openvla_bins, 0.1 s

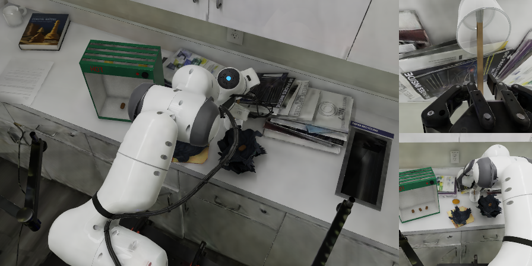R 162 -154 1476, 21 5 98, -92 -32 22, 29. Camera 1227, 0 -60 -80

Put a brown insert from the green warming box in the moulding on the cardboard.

128 128 128 128 128 128 103
